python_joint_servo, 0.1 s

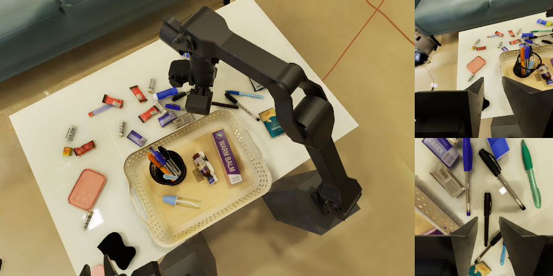R joints 19 138 129 -83 -1 -31, 432 -80 66, -3 0 -100, 77 -64 -3, 31. L joints 26 39 66 -74 16 28, 170 261 267, 71 5 -70, -8 -99 -14, 26. Camera 178 60 651, 22 -13 -97, -50 -86 0
right.servo_j([0.328, 2.402, 2.251, -1.449, -0.015, -0.547])
right.gripper.move(0.031)
left.servo_j([0.460, 0.686, 1.158, -1.286, 0.277, 0.482])
left.gripper.move(0.026)

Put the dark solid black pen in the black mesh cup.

right.servo_j([0.358, 2.436, 2.220, -1.395, 0.040, -0.521])
right.gripper.move(0.033)
